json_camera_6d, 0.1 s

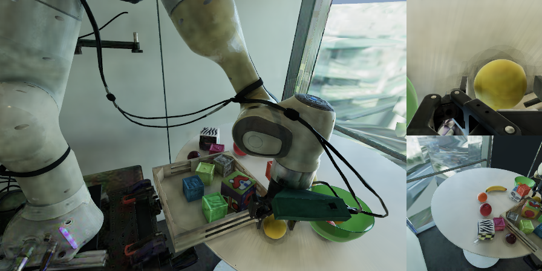R 185 238 521, -3 88 48, -100 -4 -1, 80. Camera 480, 2 -88 -48
{"arm": {"position": [0.185, 0.238, 0.521], "rotation": [-0.012, 0.481, -0.877, -0.999, -0.036, -0.006], "gripper": 0.080}}

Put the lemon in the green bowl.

{"arm": {"position": [0.189, 0.243, 0.522], "rotation": [-0.011, 0.471, -0.882, -1.000, -0.021, 0.001], "gripper": 0.040}}
